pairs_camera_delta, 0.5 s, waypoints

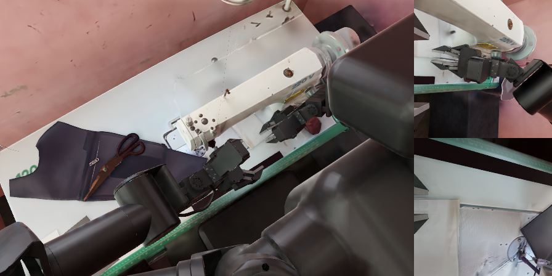R 191 -10 952, -49 38 78, -58 -81 2, 24. L 104 45 747, 68 -31 66, 59 77 -24, 74. Camera 939, 0 -29 -96

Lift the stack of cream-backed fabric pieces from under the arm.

R: position x=+0 y=+4 z=+13 rotation rx=-0.4 ry=+0.7 rz=+1.3 grip=-24 | L: position x=+0 y=+0 z=+0 rotation rx=+0.0 ry=+0.1 rz=+0.1 grip=-1
